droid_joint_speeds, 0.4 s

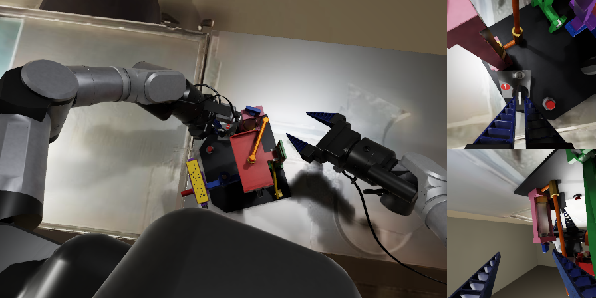R joints -64 -50 100 -60 -25 -39 136, 461 -90 154, 32 79 -52, -92 39 3, 79. L joints -67 46 -94 -64 -54 -33 -13, 404 112 56, 4 -51 -86, -100 -8 0, 14. Camera 140 -1 973, 23 9 -97, 35 -94 0

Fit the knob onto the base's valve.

[0.00, 0.00, 0.00, 0.00, 0.00, 0.00, 0.00, 0.24, 0.01, -0.06, 0.00, 0.06, 0.00, 0.00, 0.01, 1.00]
